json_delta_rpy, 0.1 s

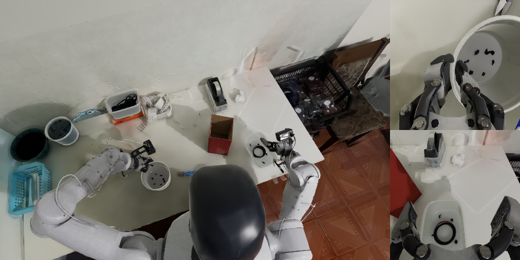R 455 -352 188, 93 24 -28, 26 -97 1, 120. L 393 260 64, 12 -51 -85, -87 -47 16, 2. Camera 42 48 1188, 42 -3 -91, -9 -100 -1

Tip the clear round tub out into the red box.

{"left": {"grip": 0.00}}
